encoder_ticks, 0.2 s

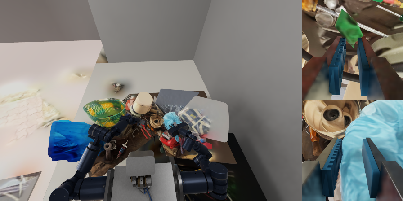R joints 134 -79 45 123 21 -102 -144, 453 -245 227, 65 30 -70, 42 -91 0, 19. L joints -28 116 85 -62 -16 -21 11, 589 35 109, 48 -22 -85, 42 91 0, 11. Camera -41 -35 1249, 62 -3 -79, -5 -100 0
3575,1152,2557,3450,2291,883,410,19,1733,3368,3014,1339,1869,1805,2168,11

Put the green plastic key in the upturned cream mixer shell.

3575,1150,2554,3448,2291,883,409,18,1688,3349,2936,1345,1949,1756,2167,6
